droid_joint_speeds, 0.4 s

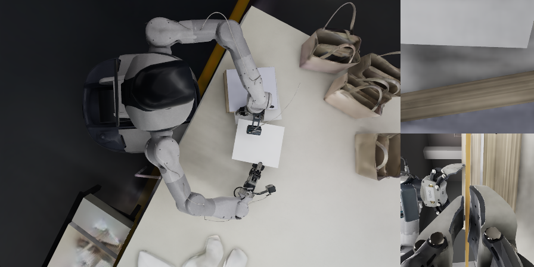R joints -35 -26 -2 -53 95 -35 76, 471 -326 122, 44 90 0, 0 0 -100, 2. L joints 6 -85 4 -71 8 -32 -64, 418 -88 124, -3 -26 -97, -99 12 0, 126. Camera 109 -174 2016, 3 0 -100, 100 -1 3

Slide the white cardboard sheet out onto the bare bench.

[-0.03, 0.08, 0.00, -0.06, 0.03, -0.03, -0.19, 1.00, 0.00, 0.00, 0.00, 0.00, 0.00, 0.00, 0.00, 0.00]
